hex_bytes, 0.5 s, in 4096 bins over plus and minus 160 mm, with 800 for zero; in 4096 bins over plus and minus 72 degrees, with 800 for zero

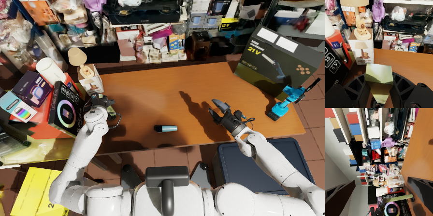R 219 872 465, -62 0 79, 0 100 0, 89. L -345 907 546, -21 54 81, 97 -2 26, 28. Camera 1153, -2 88 47, 100 2 0

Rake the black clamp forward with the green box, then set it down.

80080080080080080000F66278158580D764824FFF
